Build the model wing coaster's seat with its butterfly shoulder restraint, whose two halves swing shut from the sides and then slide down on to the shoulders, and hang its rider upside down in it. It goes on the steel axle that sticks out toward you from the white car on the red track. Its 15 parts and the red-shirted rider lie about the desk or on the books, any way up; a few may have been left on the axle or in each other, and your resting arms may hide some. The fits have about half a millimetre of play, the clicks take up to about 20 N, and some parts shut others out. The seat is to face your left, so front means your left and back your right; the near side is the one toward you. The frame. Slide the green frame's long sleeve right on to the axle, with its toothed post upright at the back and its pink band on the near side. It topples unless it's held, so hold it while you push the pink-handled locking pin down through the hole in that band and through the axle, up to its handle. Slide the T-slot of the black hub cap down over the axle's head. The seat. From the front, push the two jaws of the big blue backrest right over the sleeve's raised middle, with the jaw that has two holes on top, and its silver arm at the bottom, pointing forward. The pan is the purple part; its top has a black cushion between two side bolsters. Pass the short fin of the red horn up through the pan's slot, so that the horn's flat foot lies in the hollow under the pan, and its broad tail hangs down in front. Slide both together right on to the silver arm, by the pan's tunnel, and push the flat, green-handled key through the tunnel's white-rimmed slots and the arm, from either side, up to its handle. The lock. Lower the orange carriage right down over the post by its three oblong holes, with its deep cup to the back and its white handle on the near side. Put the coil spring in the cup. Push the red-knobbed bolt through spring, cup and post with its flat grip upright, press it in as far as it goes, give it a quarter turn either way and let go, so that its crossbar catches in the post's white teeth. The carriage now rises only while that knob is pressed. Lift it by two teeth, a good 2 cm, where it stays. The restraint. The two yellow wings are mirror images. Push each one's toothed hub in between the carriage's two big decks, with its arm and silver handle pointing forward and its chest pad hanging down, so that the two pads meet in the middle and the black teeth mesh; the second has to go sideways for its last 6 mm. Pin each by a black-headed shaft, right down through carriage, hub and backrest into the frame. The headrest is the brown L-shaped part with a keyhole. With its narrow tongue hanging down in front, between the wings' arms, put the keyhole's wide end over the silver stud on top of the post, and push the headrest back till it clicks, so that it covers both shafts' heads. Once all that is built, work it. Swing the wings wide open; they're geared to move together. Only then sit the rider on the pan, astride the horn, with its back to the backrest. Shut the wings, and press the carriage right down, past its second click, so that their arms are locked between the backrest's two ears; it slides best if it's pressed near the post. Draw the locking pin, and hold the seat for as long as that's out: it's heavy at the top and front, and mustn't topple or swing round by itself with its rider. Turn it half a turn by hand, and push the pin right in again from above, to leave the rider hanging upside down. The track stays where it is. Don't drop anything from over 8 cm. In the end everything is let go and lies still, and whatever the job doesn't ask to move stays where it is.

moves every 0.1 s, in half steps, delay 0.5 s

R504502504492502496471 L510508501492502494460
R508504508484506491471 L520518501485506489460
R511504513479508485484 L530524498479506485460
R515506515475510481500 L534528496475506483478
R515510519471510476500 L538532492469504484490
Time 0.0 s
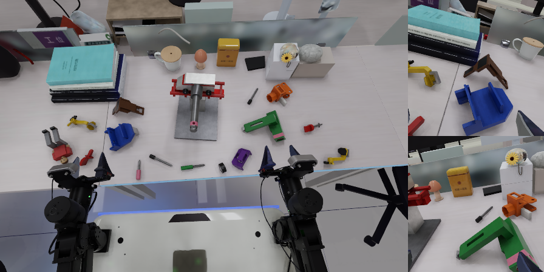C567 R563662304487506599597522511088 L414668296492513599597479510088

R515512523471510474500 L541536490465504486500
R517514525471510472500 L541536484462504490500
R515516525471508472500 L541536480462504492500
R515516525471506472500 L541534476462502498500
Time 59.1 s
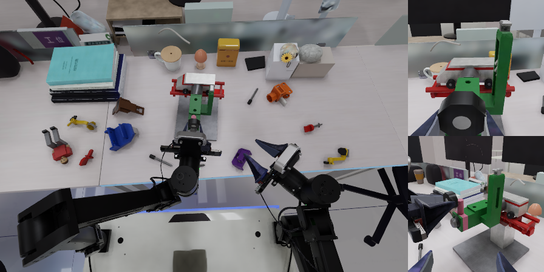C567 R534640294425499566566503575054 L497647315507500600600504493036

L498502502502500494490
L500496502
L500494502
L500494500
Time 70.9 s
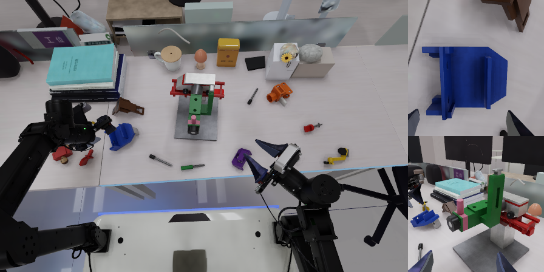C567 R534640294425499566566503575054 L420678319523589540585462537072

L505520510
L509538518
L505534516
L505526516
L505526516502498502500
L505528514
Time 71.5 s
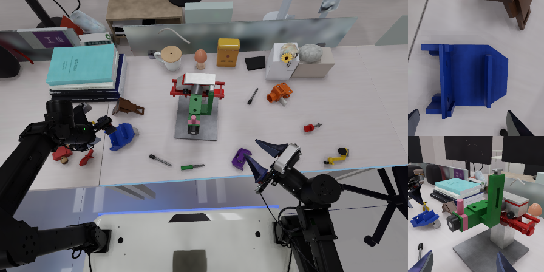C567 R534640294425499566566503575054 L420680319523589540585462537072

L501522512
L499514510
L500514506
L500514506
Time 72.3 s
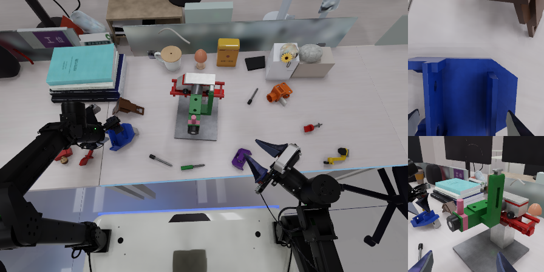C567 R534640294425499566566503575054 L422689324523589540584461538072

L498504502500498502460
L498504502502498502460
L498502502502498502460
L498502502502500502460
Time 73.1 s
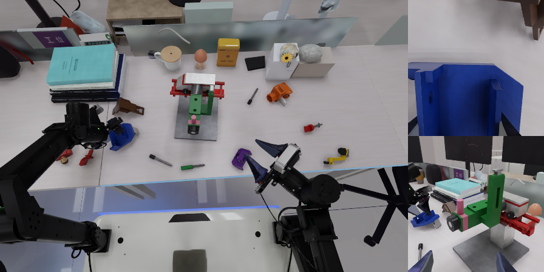C567 R534640294425499566566503575054 L423692325523589540584461538056

hold
R491482512494498502472 L500470500
R481462523488496505472 L500440502
R470448537482496505485 L517414513506498500490
R464444544478496507500 L535402524512494499490
R464456546478498505500 L551420529514492497490
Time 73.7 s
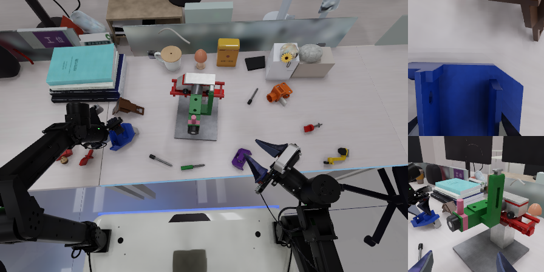C567 R534640294425499566566503575054 L423692325523589540584461539056

R464466544480498503500 L555438529516488495490
R464472542480498503500 L556446531516488495490
R477482525488500503500 L535456526514490497490
R473486525488500501500 L537450526516490495490
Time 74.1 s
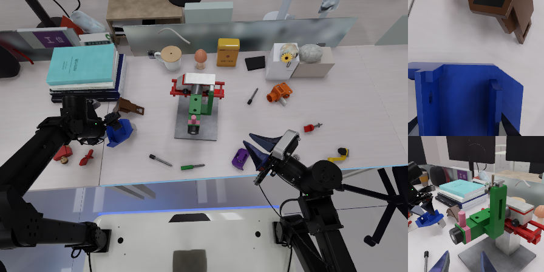C567 R529630301423504563563512577027 L425680327520589542584463538056

R462484534486498501500 L547444524518490493490
R454480542484498501500 L559434529523488489490
R473488525488500501500 L541446524518492491490
R471492523490500501500 L537448520516492491490
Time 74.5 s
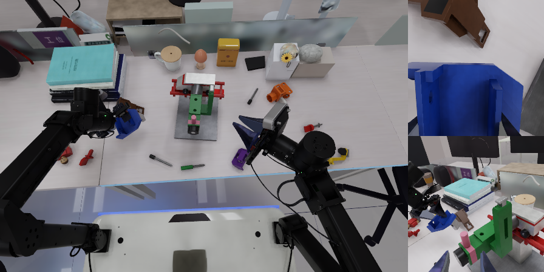C567 R522625308421510561562522576027 L436673331519585549582459540056

R458492530488498499500 L545442516519490489490
R448492535486498499500 L559430519523490485490
R469496522490500499500 L541442516519492487490
R473500517492500500500 L535442514517490487490
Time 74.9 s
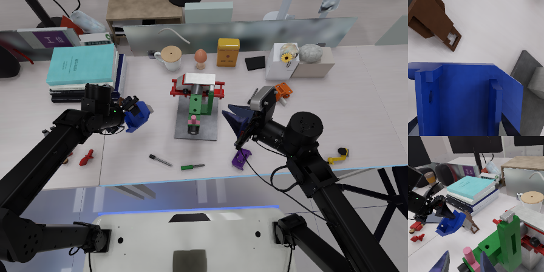C567 R514621315420515559560529574027 L445666334518580557578453541056

R465498520492500500500 L544436510519490483490
R457500524490498499500 L558424509523490481490
R473500515492500500500 L542438508517494485490
R492500504 L536438506517492483490
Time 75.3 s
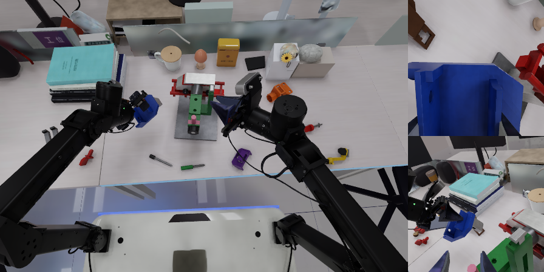C567 R507621320420519556559533573027 L454660336520575563574446540056

L542432502517492479490
R500496500 L556420501521492475490
R500496500 L540434502517494481490
R500496500 L534436500517492481490
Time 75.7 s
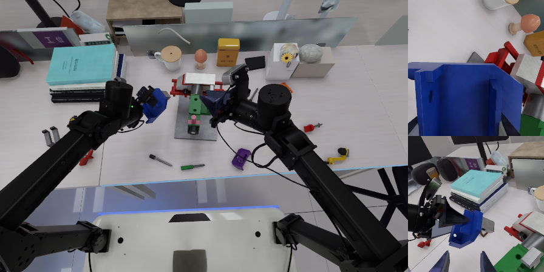C567 R501621324419523554559537572027 L463652336522568570568438539056

L540430494517492477490
L551416491520492471490
L536430496515494477490
L530432494513494477490
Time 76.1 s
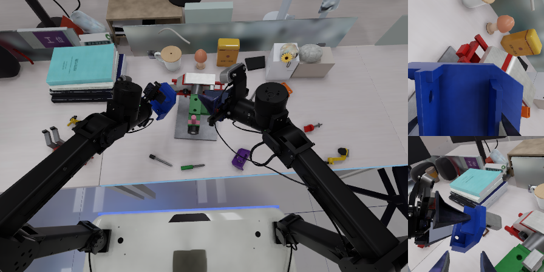C567 R501621324419523555559537572027 L471645335526561575559428538056

L533432490513494477490
L535428488515494475490
L531432490515496477490
L520440493513494479490
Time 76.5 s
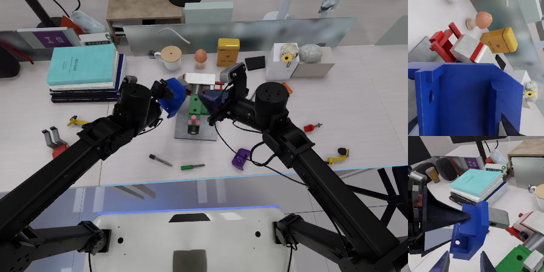C567 R501621324419523555559537572027 L479637333530553579550420535056

L514446493511494481490
L512448493509496482490
L510450497509498484490
L508454496509498486490
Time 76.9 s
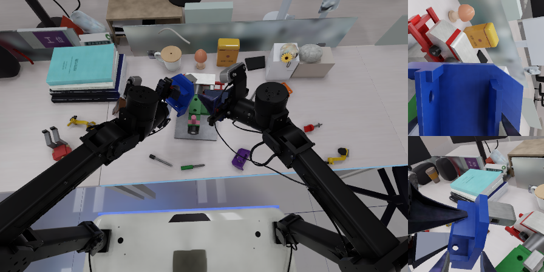C567 R501621324419523554559537572027 L485631331533547582540415533056

L508456496511498487490
L508454496511498487490
L506454498511496487490
L504460498509496490490
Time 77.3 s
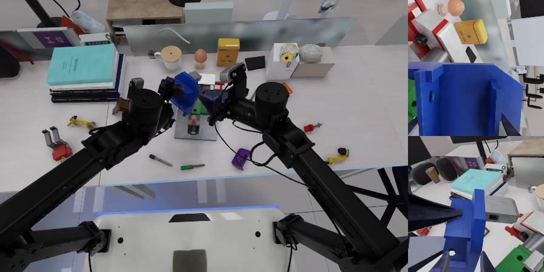C567 R501621324419523555559537572027 L488627329535544583533411533056

L502462500509498490490
L498466502506498492490
L498468502506498492490
L498470502506500494490
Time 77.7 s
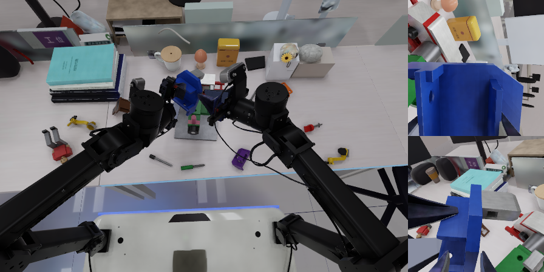C567 R501621324419523555559537572027 L490625328536541584529410531056

L498470502506500494490
L498476502506500494490
L500484502
L500492500
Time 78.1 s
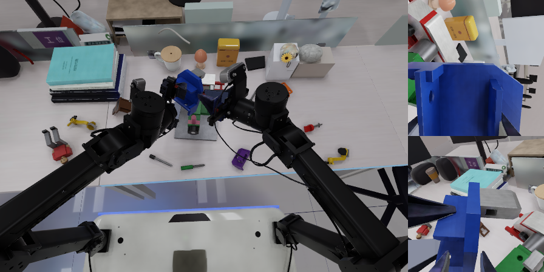C567 R501621324419523555559537572027 L491624327536540584528409531056

hold
hold
hold
hold
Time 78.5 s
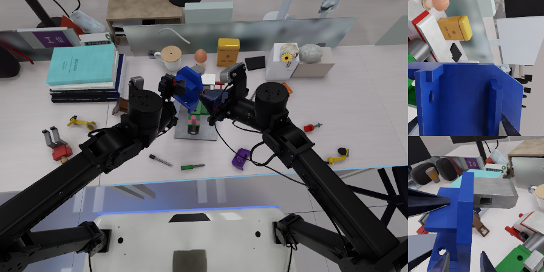C567 R501621324419523555559537572027 L491620328537537585526408528056

R486504507
R473506515500500502500
R469508518
R475504517502502502500
R486498509
R489496509
R489498511
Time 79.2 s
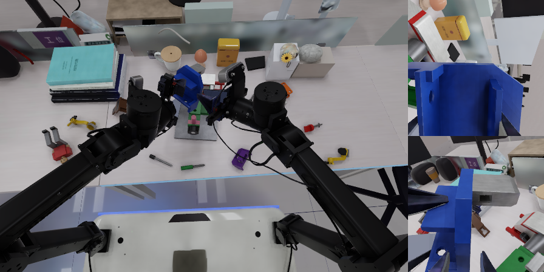C567 R498622325419523554559538572027 L491620327537536586526407528056

R487500511
R486500509
R486500509
R489500509
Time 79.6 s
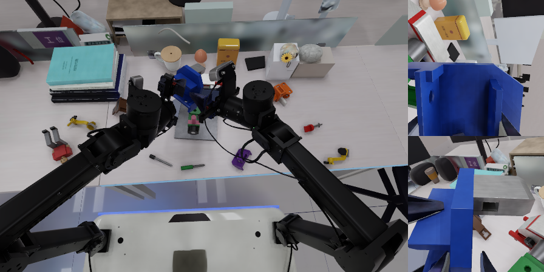C567 R495623327419523555559538571027 L491620327537536586526407528056

R494500508502502502474
R498496504502502502474
R498496502502500502488
R500498504502500500489
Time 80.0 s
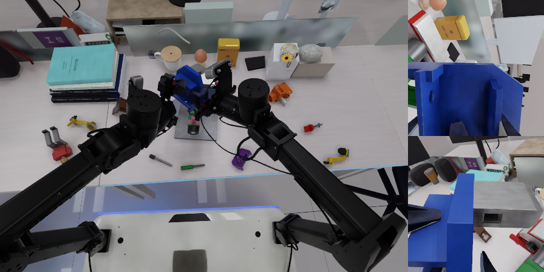C567 R492623329419523555559538571027 L491620327537536586526407528056

R500498504502500500489
R500498502502500502489
hold
hold
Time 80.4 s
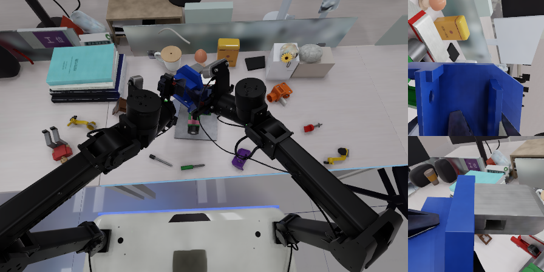C567 R491623329419523555559538571012 L491620327537536586526407528056

hold
hold
L500502500498500500514
L500502500498500500512
L502502500498500502509
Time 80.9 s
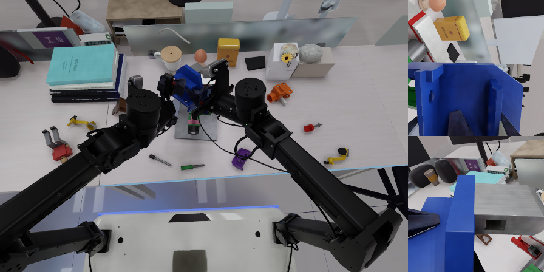C567 R491623329419522555559538571012 L490620328537536586526407528056

L500506500
L500508500
L500508500
L500508500
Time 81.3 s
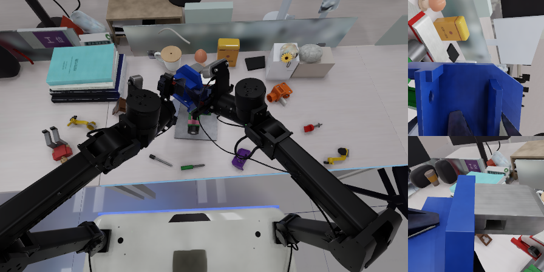C567 R491624329419522555559538571012 L490619328537535586524407528066

L500506500
hold
hold
hold
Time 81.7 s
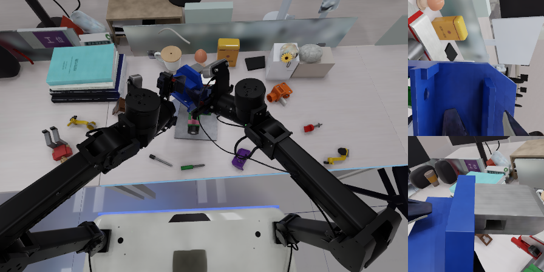C567 R491624330419522555559539571012 L490619328537536586525407528066

hold
L489490477
R500500500 L480480453
L471472440502502494500
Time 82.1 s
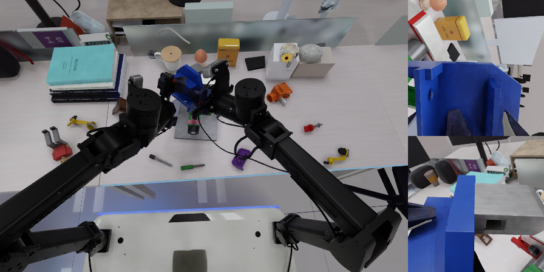C567 R491624330419522555559539571012 L490620328537537585526408528066

L469476444503504488500
L477490479509508478463
L489500509516514471463
L489496521524518467477
L485486515528520467495
L480476503534522472500
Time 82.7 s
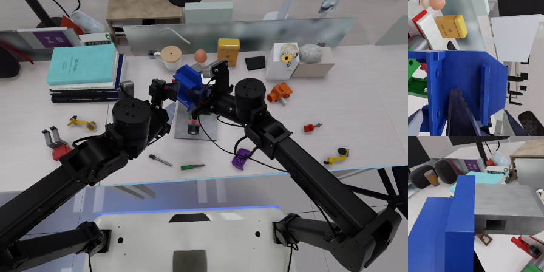C567 R491624330419522555559538571012 L485614318538534586523406526066

L476476493537522476500
L471478480541520480500
L467480472541520482500
L464482460543520488500
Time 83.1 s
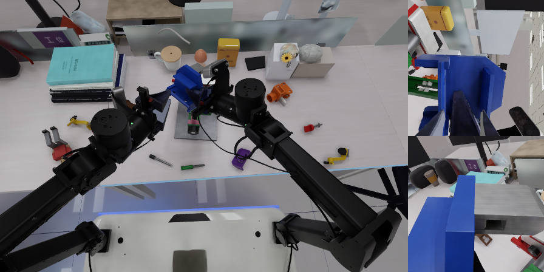C567 R491624330419522555559538571012 L482616321550517585508401515030

L465486450544520492500
L465492438546518496500
L465498432546516500500
L472500430542514504500
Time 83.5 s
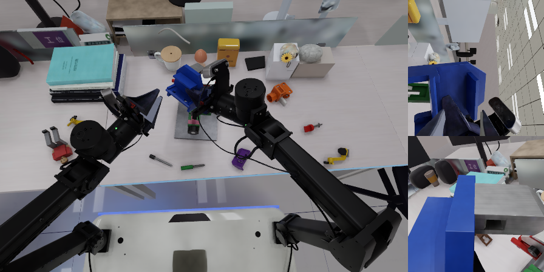C567 R491624330419522555559538571012 L475615319559492580496400493030

L476504431538514506500
R494496496496504508490 L488502455526510503500
R488492491491506518490 L499498478512506501500
R485484487485508527490 L503498490
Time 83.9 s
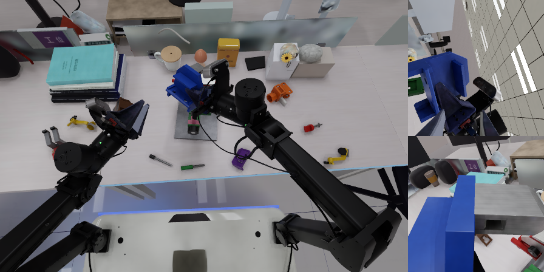C567 R491624330419522555559538571012 L467616310566471569491406468030

R483478485482510533490 L502502494
R483474483480510537490 L502504496
R485474483478510539490 L500504496
R487474481478508541490
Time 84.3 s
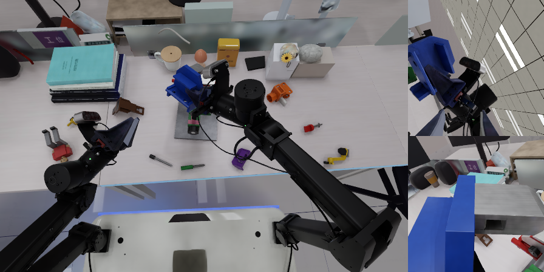C567 R490623329420519556558544568012 L463616302570461560491412453030

R489474481478506541490
R489474479478506541490
R491472478478506541490
R493472478478504541490
